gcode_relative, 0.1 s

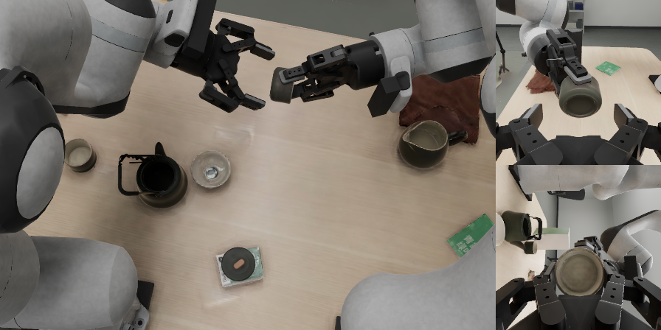R 388 -16 213, -45 89 3, 0 -3 100, 53. L 389 22 218, -2 -90 -44, -100 1 1, 85. Camera -57 -27 1050, 33 6 -94, 17 -99 0

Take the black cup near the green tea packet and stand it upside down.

T1 G91 G1 X0.0 Y-0.3 Z0.0 A0.0 B0.0 C0.0 S12.8
T2 G91 G1 X-0.1 Y-3.1 Z0.2
